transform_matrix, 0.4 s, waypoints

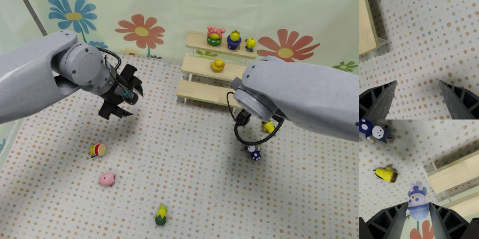R 514 -126 142, 42 -9 -90, 47 87 13, 24. L 472 185 115, 19 -33 -92, -90 32 -30, 53. Camera 112 -3 819, 43 8 -90, 18 -98 0
right matrix: -0.776 0.470 0.420 0.514 0.482 0.872 -0.087 -0.126 -0.407 0.135 -0.903 0.142; gripper: 0.024
left matrix: -0.394 -0.899 0.193 0.472 -0.889 0.318 -0.330 0.185 0.235 -0.301 -0.924 0.115; gripper: 0.053

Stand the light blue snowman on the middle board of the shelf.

right matrix: -0.728 0.286 0.623 0.604 0.235 0.958 -0.166 -0.080 -0.644 0.025 -0.765 0.154; gripper: 0.006
left matrix: -0.120 -0.993 0.009 0.393 -0.863 0.100 -0.495 0.275 0.491 -0.068 -0.869 0.082; gripper: 0.055
